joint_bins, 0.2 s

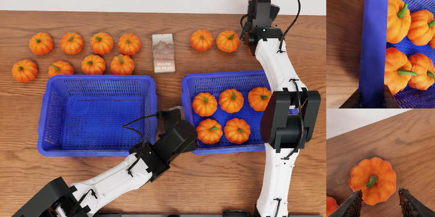R joints 2 140 120 -32 25 16, 616 -302 101, 58 -40 -71, -45 -88 13, 35. L joints -52 89 44 -1 -6 -62, 269 -49 92, 53 -45 -72, 6 -82 56, 17. Camera 46 35 896, 35 -1 -94, 1 -100 1

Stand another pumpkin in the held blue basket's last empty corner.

128 126 119 134 128 127 102 128 128 128 128 128 128 0
